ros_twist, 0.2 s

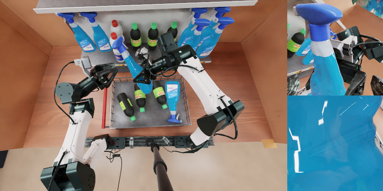R 324 58 299, -12 85 -51, 87 -16 -47, 88. L 319 153 379, 54 -83 15, -70 -35 62, 78. Camera 64 27 792, 30 1 -95, -2 -100 -1

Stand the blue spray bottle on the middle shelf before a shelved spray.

right_twist: {linear: {x: -0.002, y: 0.001, z: 0.002}, angular: {x: 0.02, y: 0.00, z: 0.01}}
right_gripper: {position: 0.048}
left_twist: {linear: {x: 0.003, y: -0.003, z: 0.002}, angular: {x: -0.02, y: 0.03, z: -0.01}}
left_gripper: {position: 0.078}
